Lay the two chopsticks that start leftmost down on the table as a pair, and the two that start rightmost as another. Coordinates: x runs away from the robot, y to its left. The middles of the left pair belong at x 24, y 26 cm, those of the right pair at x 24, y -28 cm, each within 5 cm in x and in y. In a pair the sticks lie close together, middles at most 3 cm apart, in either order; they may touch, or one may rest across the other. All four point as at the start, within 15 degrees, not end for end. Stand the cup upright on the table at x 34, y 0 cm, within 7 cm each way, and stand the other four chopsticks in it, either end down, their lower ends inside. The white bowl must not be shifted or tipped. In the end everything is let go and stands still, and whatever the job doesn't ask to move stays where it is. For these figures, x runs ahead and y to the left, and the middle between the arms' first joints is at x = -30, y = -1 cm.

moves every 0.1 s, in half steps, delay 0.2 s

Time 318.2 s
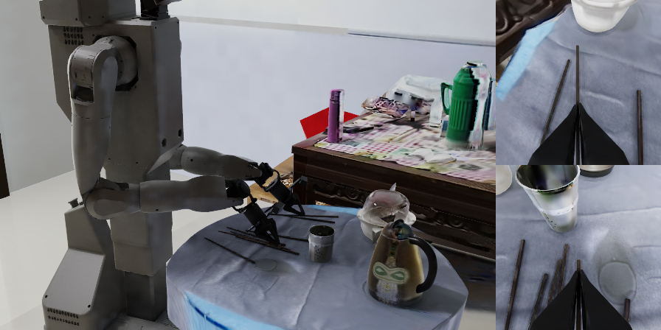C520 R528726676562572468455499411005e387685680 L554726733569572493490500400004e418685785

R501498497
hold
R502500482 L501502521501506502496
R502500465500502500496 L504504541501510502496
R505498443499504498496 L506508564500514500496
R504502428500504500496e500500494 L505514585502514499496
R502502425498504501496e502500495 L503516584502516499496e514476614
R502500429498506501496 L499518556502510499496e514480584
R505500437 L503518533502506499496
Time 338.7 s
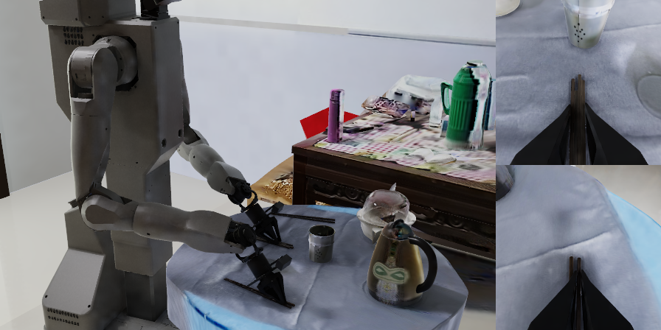C520 R528734601555572457438501421014e394683653 L530734694561572466451501413022e438681803

R499502496
R497504497
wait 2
R498484501
R497468499
R489450504500500500540 L500488500
R483442506501500497540 L502480499
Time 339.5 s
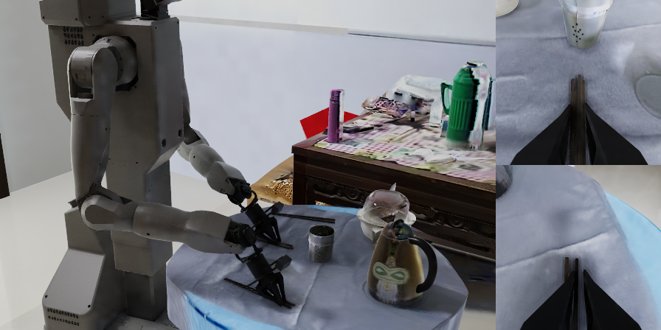C520 R527733601554572457438499421014e393683653 L530734694561571466451501413022e438681803

R481452511502500499533 L503478501
R481468511501500502514 L505476502
R486476509502500499505e482498485 L506480504
R481470511502500499531e475496484 L506470504
R474454503498500501531 L508458505
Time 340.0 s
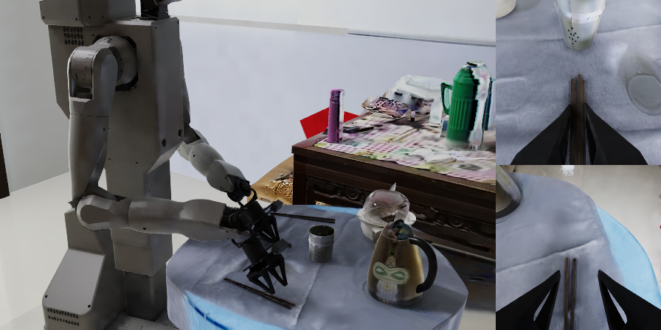C520 R524721601554572457437500422060e390684653 L528732693559572465449500414022e438681803

R484468508500500500518 L508466505
R495490508 L508484505
R499502504 L505496507
R499502504 L505498507
R499502504 L504496505
